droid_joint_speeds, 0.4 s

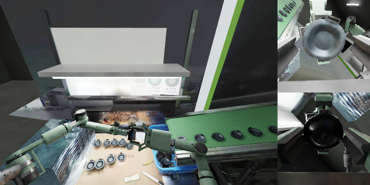R joints 113 -113 -66 -89 70 81 58, 530 32 379, 25 97 0, -69 18 -71, 59. L joints 40 77 -54 -52 -141 79 50, 533 43 380, -36 -93 11, -63 33 70, 75. Torso joints 673. Base. Camera 95 0 843, 90 0 -44, 0 -100 0

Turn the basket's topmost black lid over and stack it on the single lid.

[0.00, 0.00, 0.00, 0.00, 0.00, 0.00, 0.00, 0.29, -0.01, 0.00, 0.00, -0.01, 0.00, -0.01, -0.01, 0.00, 0.000, 0.000, 0.000, 0.000]
